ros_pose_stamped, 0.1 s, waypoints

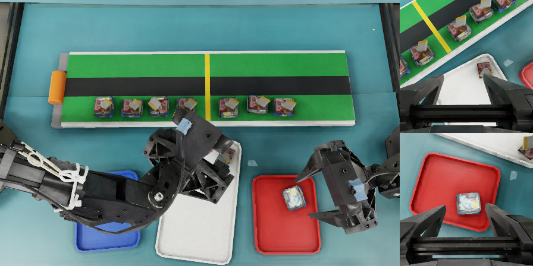R -70 -197 53, -17 59 -79, 97 26 -1, 57. L 18 -4 75, 57 -37 -73, -56 -83 -2, 60. Camera -133 0 685, 28 0 -96, 0 -100 0
right_pose: {position: {x: -0.0701, y: -0.1972, z: 0.0529}, orientation: {x: -0.578, y: -0.750, z: -0.191, w: 0.260}}
right_gripper: {position: 0.0567}
left_pose: {position: {x: 0.0183, y: -0.0040, z: 0.0750}, orientation: {x: 0.887, y: -0.277, z: 0.354, w: 0.100}}
left_gripper: {position: 0.0599}

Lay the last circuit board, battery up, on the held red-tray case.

right_pose: {position: {x: -0.0697, y: -0.1939, z: 0.0448}, orientation: {x: -0.551, y: -0.759, z: -0.195, w: 0.286}}
right_gripper: {position: 0.0585}
left_pose: {position: {x: 0.0095, y: -0.0350, z: 0.0823}, orientation: {x: 0.899, y: -0.217, z: 0.369, w: 0.092}}
left_gripper: {position: 0.0609}
